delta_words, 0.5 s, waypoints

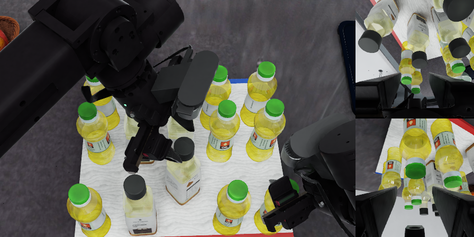R 154 536 224, -30 79 53, -87 0 -49, 50. L 6 517 267, 44 88 -14, 34 -2 94, 49. Camera 760, 0 86 51, 100 0 0

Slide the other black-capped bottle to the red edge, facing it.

R right 0 tipaway 0 close 1 L right 6 down 11 away 7 cw 4 tipleft 4 open 1
